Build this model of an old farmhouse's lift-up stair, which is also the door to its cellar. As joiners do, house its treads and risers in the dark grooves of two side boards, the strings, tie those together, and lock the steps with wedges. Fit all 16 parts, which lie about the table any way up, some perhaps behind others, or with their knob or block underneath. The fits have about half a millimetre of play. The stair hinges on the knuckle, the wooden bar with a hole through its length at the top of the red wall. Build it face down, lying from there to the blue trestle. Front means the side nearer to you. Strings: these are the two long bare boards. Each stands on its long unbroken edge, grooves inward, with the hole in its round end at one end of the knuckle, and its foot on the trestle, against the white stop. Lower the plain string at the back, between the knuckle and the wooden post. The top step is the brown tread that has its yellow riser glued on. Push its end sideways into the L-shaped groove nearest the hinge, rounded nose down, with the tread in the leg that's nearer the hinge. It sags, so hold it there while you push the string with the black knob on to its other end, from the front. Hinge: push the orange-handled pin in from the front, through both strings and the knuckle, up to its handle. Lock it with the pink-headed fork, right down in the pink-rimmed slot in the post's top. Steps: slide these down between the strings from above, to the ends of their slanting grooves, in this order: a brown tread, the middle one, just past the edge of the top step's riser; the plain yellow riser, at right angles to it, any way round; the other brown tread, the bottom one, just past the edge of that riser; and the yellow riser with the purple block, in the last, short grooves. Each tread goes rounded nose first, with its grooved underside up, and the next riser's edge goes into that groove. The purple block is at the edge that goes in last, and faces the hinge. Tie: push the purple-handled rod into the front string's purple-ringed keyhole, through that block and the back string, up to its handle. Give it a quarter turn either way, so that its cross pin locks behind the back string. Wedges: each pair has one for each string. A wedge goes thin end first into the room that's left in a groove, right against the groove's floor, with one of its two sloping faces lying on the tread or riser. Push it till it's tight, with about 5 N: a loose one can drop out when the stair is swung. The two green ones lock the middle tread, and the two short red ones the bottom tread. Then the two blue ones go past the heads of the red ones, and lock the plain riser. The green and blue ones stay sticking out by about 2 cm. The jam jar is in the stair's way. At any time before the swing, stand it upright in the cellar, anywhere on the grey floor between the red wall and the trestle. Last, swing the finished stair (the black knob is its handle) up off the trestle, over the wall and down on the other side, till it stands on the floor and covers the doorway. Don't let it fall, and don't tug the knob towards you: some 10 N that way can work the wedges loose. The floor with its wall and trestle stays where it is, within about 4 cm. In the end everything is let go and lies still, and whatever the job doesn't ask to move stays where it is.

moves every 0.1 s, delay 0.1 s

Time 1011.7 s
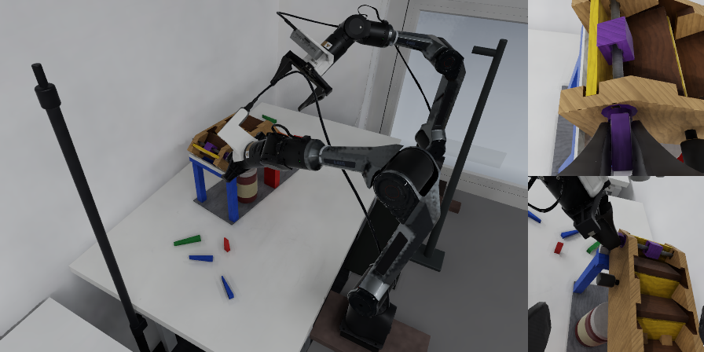C539 R515611457430557456430457557088 L483646436453557567558462573010

L494499499498499505491
L494499499498499505491
L494499499499499505491
L494499499499499505491
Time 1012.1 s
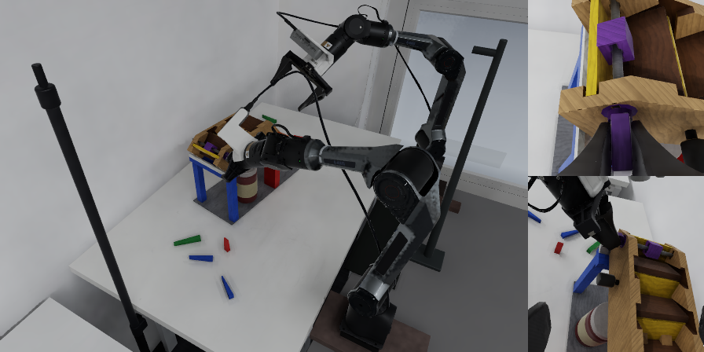C539 R515611457430557456430457557088 L483646436453557567558462573010

L495500499498499505491
L495499499498499505491
L494499499499499505491
L494499499499499505491
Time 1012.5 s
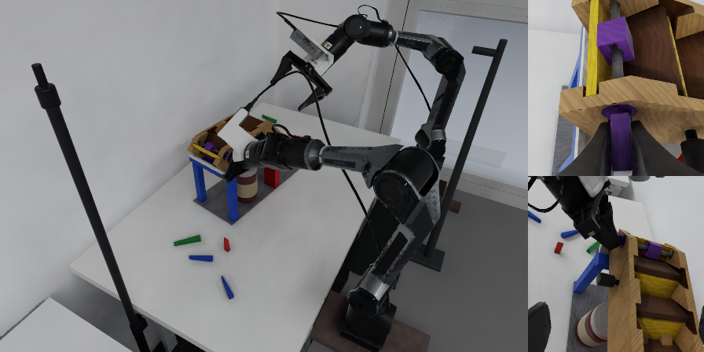C539 R515611457430557456430457557088 L483646436453557567558462573010

L494499499499499505491
L494499499498499505491
L494499499498499505491
L494499499499499505491
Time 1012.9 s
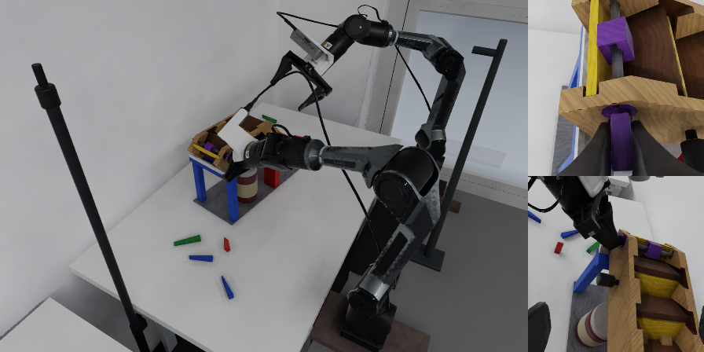C539 R515611457430557456430457557088 L483646436453557567558462573010

L494499499499499505491
L494499499496499507491
L494499498493499510491
L494499499490499512491
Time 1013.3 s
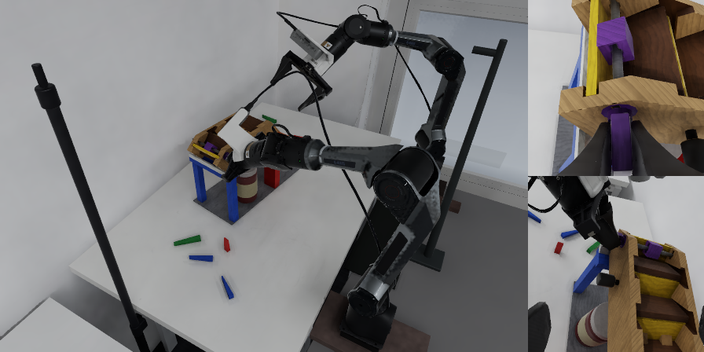C539 R515611457430557456430457557088 L483646436452558566558464573010

L494499499490499513491
L494499499490499513491
L494499499490500513491
L494499499490500512491
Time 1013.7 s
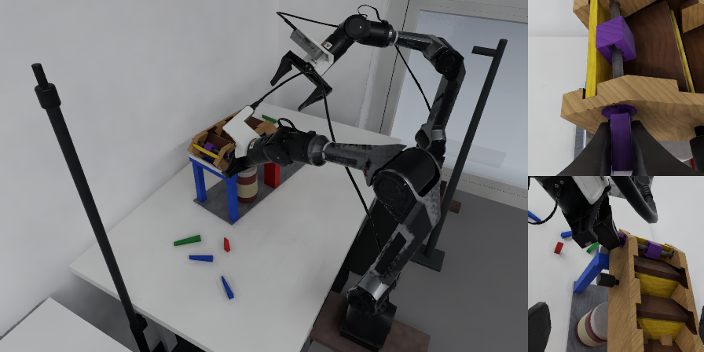C539 R515611457430557456430457557088 L483646435447560560561477576010

L494499499491500512491
L494499499491500512491
L494499499491500512491
L494499499490500512491
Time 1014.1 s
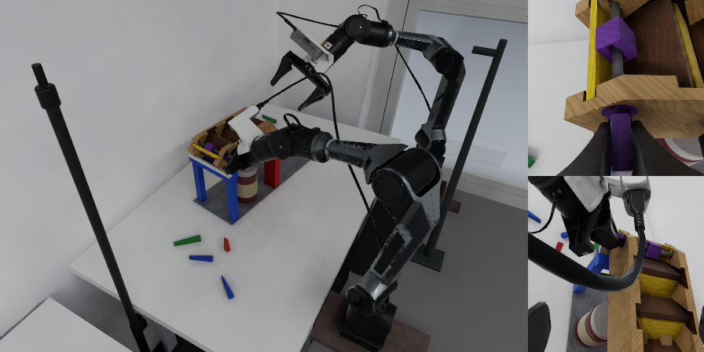C539 R515611457430557456430457557088 L482647435442561554562490578010

L494499499490500512491
L494499499490501511491
L494499499490501511491
L494499499490501511491
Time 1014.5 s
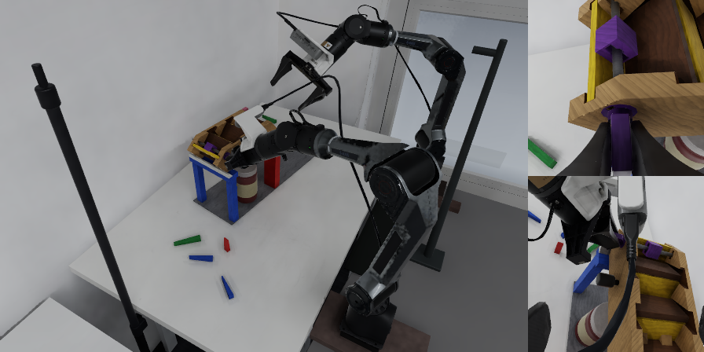C539 R515611457430557456430457557088 L482647434437561547562504578010

L494499498490501512491
L494499498489501512491
L494499498489501512491
L494499498488501512491
